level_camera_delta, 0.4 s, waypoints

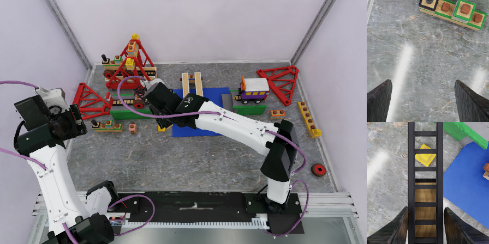R -95 650 387, -41 72 56, 81 -1 59, 31. L -400 619 331, -21 71 68, 96 1 29, 54. Camera 850, -3 87 49, 100 3 0

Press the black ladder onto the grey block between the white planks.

R548486552508530505486 L500500500500500500501
